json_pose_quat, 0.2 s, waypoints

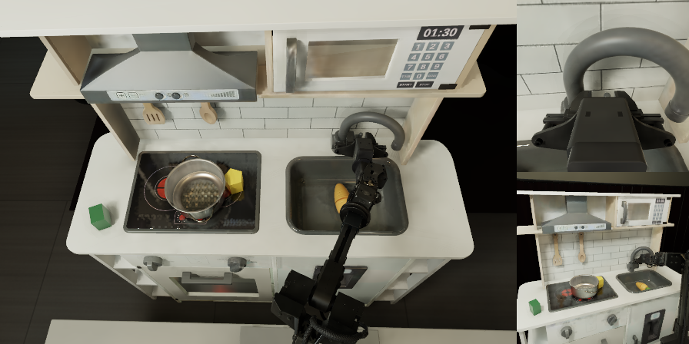R 447 -177 64, 92 -13 -37, -14 -99 -1, 24. Camera 3 -1 724, 50 4 -87, -2 -100 -6
{"arm": {"position": [0.447, -0.177, 0.064], "rotation": [0.038, 0.826, -0.060, 0.559], "gripper": 0.024}}

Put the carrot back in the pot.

{"arm": {"position": [0.419, -0.173, 0.065], "rotation": [0.036, 0.865, -0.033, 0.500], "gripper": 0.025}}
